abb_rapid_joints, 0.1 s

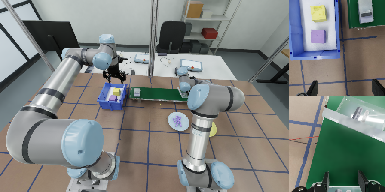R joints 89 -56 89 -130 -115 76, 693 -363 85, 8 -41 -91, -98 -20 0, 49. L joints -88 -88 -88 -91 90 6, 489 254 362, 2 2 -100, -7 -100 -2, 87. Camera -115 29 936, 66 3 -75, 6 -100 2
T_ROB_R: MoveAbsJ [88.9,-55.9,89.0,-129.7,-114.8,75.8], vmax, fine, tool0;
T_ROB_R: g_MoveTo 49.5;
T_ROB_L: MoveAbsJ [-88.4,-88.2,-88.5,-91.3,90.2,5.5], vmax, fine, tool0;
T_ROB_L: g_MoveTo 87.4;

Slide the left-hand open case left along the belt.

T_ROB_R: MoveAbsJ [89.6,-56.7,88.3,-126.8,-111.0,78.1], vmax, fine, tool0;
T_ROB_R: g_MoveTo 49.6;
